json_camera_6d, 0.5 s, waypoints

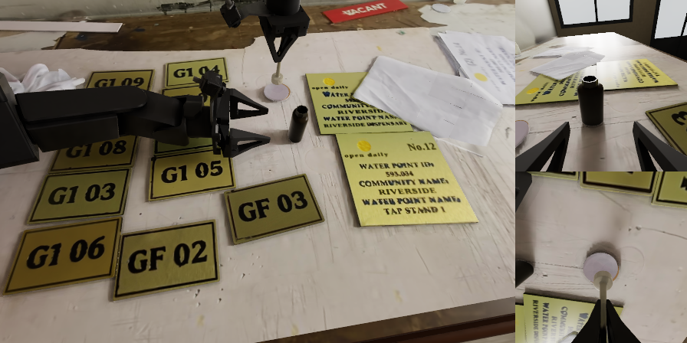R 41 -238 469, -2 48 87, -26 -85 46, 5. L 10 -87 428, 99 2 12, 3 90 -44, 64. Base. Camera 386, 1 -50 -86
{"right": {"position": [0.041, -0.238, 0.469], "rotation": [-0.966, 0.219, -0.141, -0.260, -0.847, 0.464], "gripper": 0.005}, "left": {"position": [0.010, -0.087, 0.428], "rotation": [0.121, -0.437, -0.891, 0.032, 0.899, -0.436], "gripper": 0.064}, "base": [0.000, 0.000, 0.000]}

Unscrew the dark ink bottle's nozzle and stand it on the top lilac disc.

{"right": {"position": [0.043, -0.231, 0.482], "rotation": [-0.966, 0.220, -0.138, -0.259, -0.844, 0.469], "gripper": 0.000}, "left": {"position": [0.001, -0.038, 0.383], "rotation": [0.112, -0.428, -0.897, 0.020, 0.903, -0.428], "gripper": 0.069}, "base": [0.000, 0.000, 0.000]}
